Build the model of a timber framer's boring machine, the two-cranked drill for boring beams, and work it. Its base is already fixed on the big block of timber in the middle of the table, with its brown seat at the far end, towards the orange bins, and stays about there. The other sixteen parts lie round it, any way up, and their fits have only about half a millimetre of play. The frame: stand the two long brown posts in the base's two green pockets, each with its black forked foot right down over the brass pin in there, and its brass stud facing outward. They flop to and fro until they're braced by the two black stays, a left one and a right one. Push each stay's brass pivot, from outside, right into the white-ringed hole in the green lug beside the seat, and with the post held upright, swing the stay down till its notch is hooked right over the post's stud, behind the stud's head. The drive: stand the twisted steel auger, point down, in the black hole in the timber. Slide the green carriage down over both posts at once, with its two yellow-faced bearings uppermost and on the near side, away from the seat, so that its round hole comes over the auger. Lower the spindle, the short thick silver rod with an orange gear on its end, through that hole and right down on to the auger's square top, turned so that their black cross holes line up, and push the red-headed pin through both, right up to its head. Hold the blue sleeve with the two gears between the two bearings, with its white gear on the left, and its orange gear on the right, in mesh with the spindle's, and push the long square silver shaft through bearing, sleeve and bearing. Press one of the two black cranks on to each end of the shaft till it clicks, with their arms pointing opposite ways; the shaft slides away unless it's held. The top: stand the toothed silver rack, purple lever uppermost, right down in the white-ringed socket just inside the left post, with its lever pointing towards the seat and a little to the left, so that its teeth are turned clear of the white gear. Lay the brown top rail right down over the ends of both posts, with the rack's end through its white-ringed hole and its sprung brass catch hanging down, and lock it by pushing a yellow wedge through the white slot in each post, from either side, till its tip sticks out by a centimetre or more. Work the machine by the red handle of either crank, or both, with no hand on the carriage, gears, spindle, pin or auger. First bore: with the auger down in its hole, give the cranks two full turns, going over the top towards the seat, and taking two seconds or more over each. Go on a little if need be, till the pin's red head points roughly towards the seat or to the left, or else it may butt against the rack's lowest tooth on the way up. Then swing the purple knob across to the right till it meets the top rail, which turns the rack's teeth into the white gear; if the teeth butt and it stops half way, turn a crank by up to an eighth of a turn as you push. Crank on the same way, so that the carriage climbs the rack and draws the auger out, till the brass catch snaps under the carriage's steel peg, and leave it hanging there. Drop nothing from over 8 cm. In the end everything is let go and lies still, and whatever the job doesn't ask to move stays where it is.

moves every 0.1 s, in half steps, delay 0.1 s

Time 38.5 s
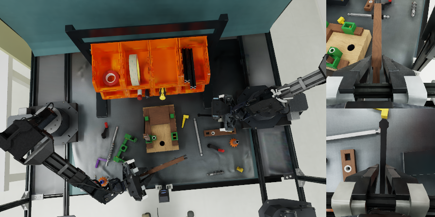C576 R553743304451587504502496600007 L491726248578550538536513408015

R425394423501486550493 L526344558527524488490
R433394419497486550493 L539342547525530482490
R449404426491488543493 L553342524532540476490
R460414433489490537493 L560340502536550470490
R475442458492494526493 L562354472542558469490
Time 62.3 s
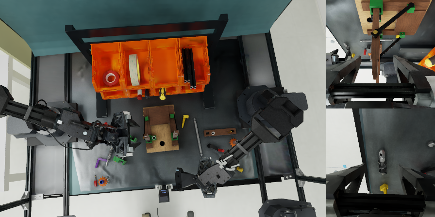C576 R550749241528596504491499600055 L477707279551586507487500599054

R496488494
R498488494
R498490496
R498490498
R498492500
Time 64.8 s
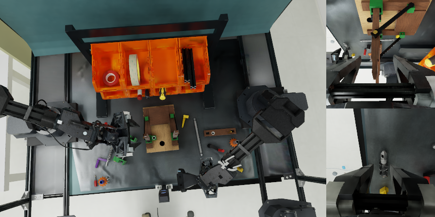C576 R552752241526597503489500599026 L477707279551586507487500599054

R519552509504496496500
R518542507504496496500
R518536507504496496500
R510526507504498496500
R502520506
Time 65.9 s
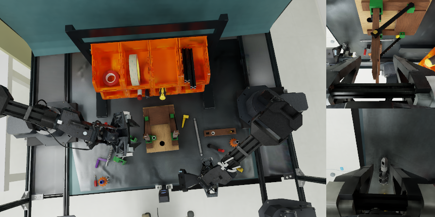C576 R553757241526597504488500599026 L477707279551586507487500599054

R502512504
R502508502
R500504502
hold
hold
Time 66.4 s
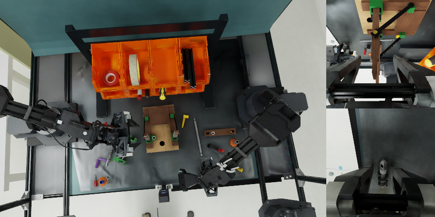C576 R554759241527596505487499599026 L477707279551586507487500599054

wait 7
R500500500498500500473
R500500500498500500473
R500500502500500500487
R502500502500502500491
R502500502500502500491
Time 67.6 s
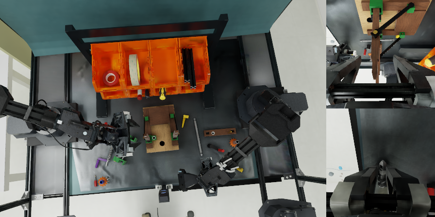C576 R553759241526596504487499599009 L477707279551586507487500599054

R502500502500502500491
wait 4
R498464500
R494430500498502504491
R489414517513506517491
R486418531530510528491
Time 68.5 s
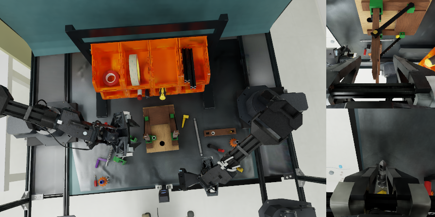C576 R553754243526596506489497599009 L477707279551586507487500599054

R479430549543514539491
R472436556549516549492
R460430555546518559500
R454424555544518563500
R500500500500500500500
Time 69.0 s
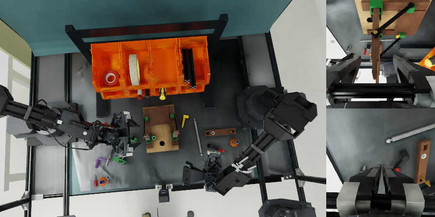C576 R547741255499593536511465593000 L477707279551586507487500599054

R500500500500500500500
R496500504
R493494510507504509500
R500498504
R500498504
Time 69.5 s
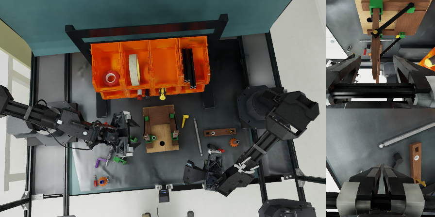C576 R546739256496592538514463592000 L477707279551586507487500599054

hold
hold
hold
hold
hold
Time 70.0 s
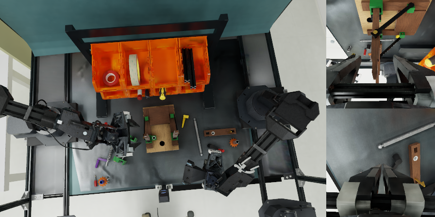C576 R546739257495592539515462591000 L477707279551586507487500599054

hold
R509500491500486494540
R513500485501472490540
R517502479501456484540
R517502479501448480525
R520502477504438476512
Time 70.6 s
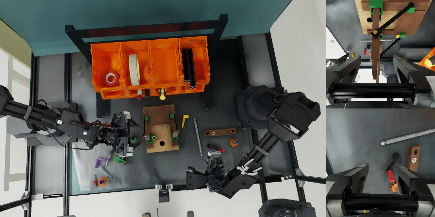C576 R548739254494592539495461592047 L477707279551586507487500599054

R522504477504432474500
R524506474504428472500
R524506476504428472500
R524508478506430472500
R524508478506430472500
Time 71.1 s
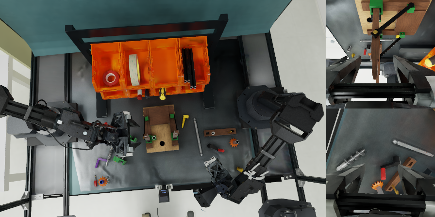C576 R552739250490592538441464572054 L477707279551586507487500599054

R525510480508430470500
R526510478506430470500
R523510480508430470500
R523510480506430472500
R526510478508428472500
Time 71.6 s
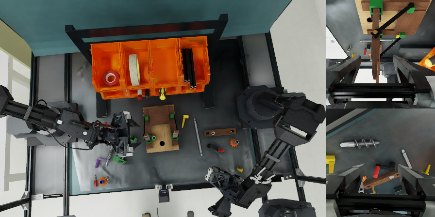C576 R557740246488592538406477526054 L477707279551586507487500599054

R528510478508428472500
R530510478508428470500
R530510478508428470500
R527510480510428471500
R529510480510428473500
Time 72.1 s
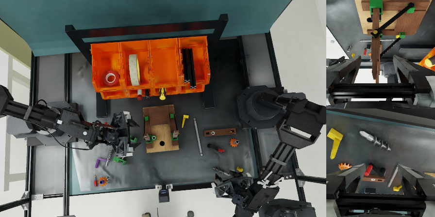C576 R563741242486592537405498468054 L477707279551586507487500599054

R532510478510428473500
R532508478508428472500
R529510482510430473500
R529512482510434473500
R520528493509448479500
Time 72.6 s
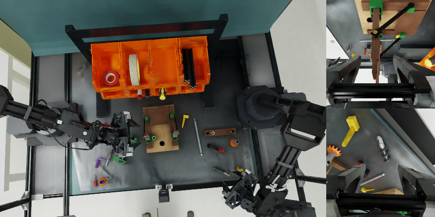C576 R569742238483592535439518423054 L477707279551586507487500599054

R512544503505462484500
R506536506503480490500
R504522504502490494500
R502512502502496496500
R504510502
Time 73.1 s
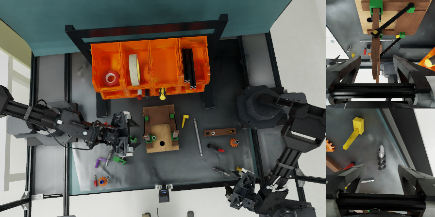C576 R571746238482593533458523412054 L477707279551586507487500599054

R504510502
R504508502
R502508504
R502504502
hold
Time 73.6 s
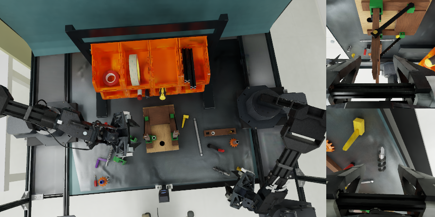C576 R571747238483593534459524412054 L477707279551586507487500599054

hold
hold
hold
R493518512500500498471
R484536523500498498471
R484546525500500498483
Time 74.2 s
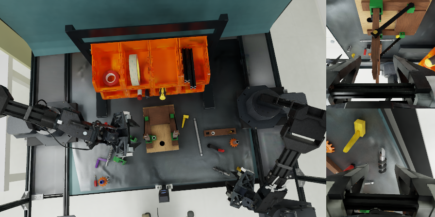C576 R571749239484593534460525412036 L477707279551586507487500599054

R486546523
R491538517
R493530514
R493520510
R493514508
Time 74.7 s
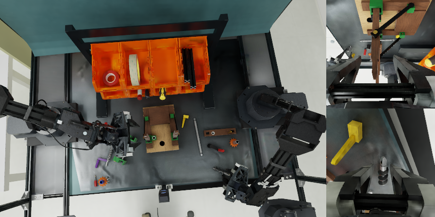C576 R569757243485593534461525412026 L477707279551586507487500599054

R500508502
R504502500500498502500
R504502500
hold
hold
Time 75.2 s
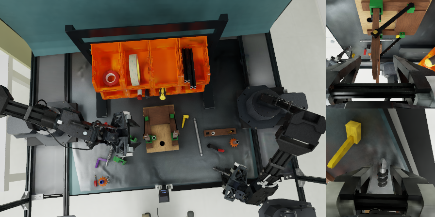C576 R569759243484593534461525411026 L477707279551586507487500599054

hold
R502500500500500500474
R502500500500500500474
R502500500500500500487
R502500500500500500491
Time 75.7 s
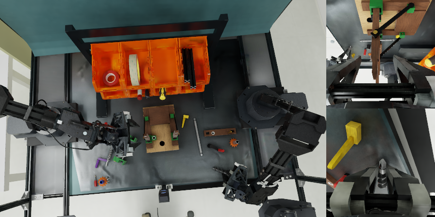C576 R569759243484593533461525411010 L477707279551586507487500599054

R502500500500500500491
R502500500500500500491
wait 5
R494464494496502502491
R491428491494504504491
R498432476474512498491
R507456462454520493491
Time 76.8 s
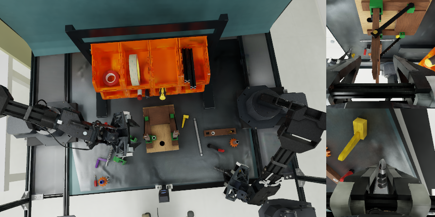C576 R570754243484593532459524412010 L477707279551586507487500599054

R508476446437530490491
R504480440431538489491
R492468433426542491491
R485458431426546495491
R468446438426548499491
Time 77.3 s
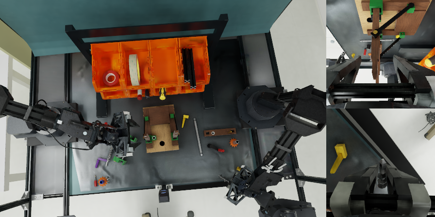C576 R572748231494599489441488420010 L477707279551586507487500599054

R460438443428550501491
R445426456432554503491
R434420465433556508491
R423414485435558510491
R414410498437560512491
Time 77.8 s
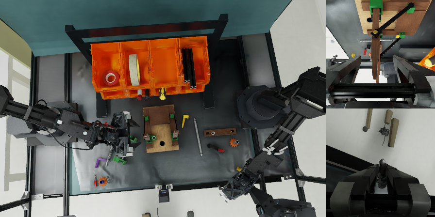C576 R564736221481582447419456461010 L477707279551586507487500599054

R404408524441566514491
R405414536445562514491
R428436533465546512491
R424438551467552514491
R415430574461564513491
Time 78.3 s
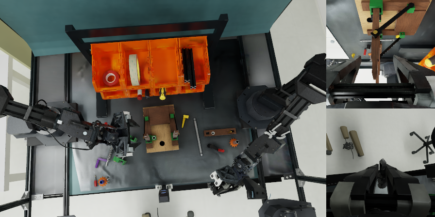C576 R549721226450557434418444513010 L477707279551586507487500599054

R403426600457574515491
R400430614457578515491
R400452610459578511491
R399468601461578507491
R394490579462578503491
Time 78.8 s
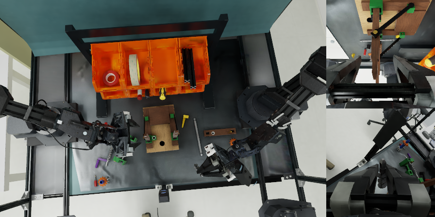C576 R531709247417534457445450567010 L477707279551586507487500599054

R390504561460576499491
R390514549458574503491
R392524551458576505491
R404536558461576507491
R413542564463576510491
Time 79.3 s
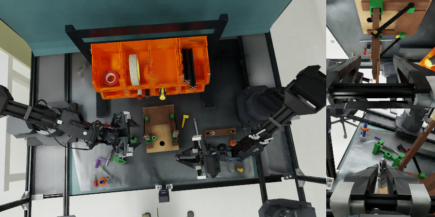C576 R510714260404529499492478597010 L477707279551586507487500599054

R427550571467576514491
R439554574471576518491
R458566559481556515491
R471572542489538511491
R483546521495518508491
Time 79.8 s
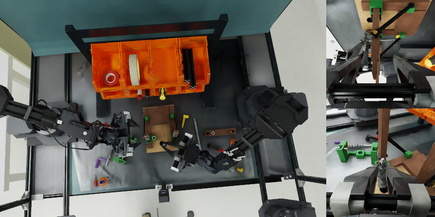C576 R499729273412527540542500591010 L477707279551586507487500599054

R485512511500508506491
R487494507500504506491
R486486505500504506491
R488488505500504506491
R488490505
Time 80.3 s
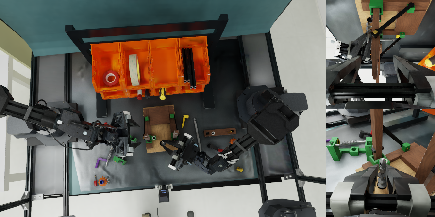C576 R499734274414526544546502589010 L477707279551586507487500599054

R490492505
R492492503
R496496500
hold
hold
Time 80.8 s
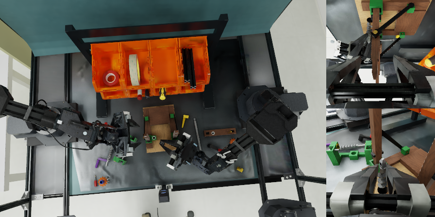C576 R497733275414525545547503588010 L477707279551586507487500599054

hold
R500506498
R502512498
R502514500
R502512500
R502512500
R502510500
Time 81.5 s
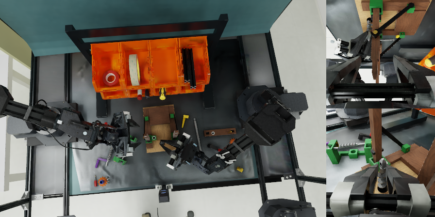C576 R497735275414525545547503588010 L477707279551586507487500599054

R502508500
R502504500
R502504500
R502506500
R500504498
